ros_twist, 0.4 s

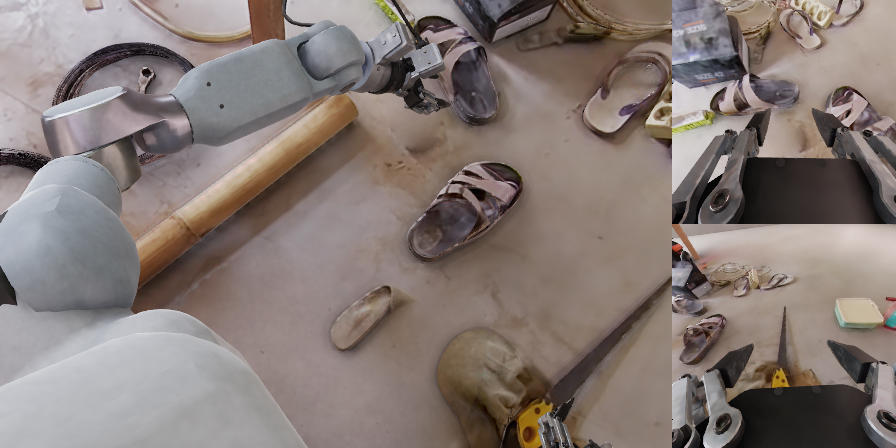R 418 -209 229, 81 12 -58, 14 -99 0, 101. L 609 355 147, 65 -22 -73, -32 -95 0, 58. Camera 118 12 1202, 18 23 -96, 80 -60 0

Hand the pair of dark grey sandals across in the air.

right_twist: {linear: {x: 0.000, y: 0.000, z: 0.000}, angular: {x: 0.00, y: 0.00, z: 0.00}}
right_gripper: {position: 0.101}
left_twist: {linear: {x: 0.074, y: 0.119, z: -0.013}, angular: {x: 0.00, y: 0.01, z: 0.90}}
left_gripper: {position: 0.063}
